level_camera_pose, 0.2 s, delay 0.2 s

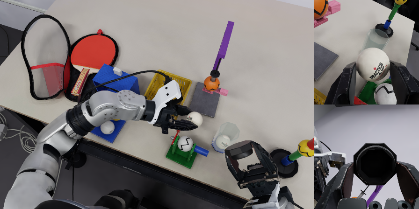R 160 459 149, -56 -62 55, 77 -64 6, 50. L 85 555 260, 92 40 0, 11 -26 -96, 38. Camera 687, 0 88 48, 100 0 0
R540615287444438555577436506050 L521639315592540500511474404038

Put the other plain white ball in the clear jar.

R540614287444438555577436506043 L525638315593536499509474404032
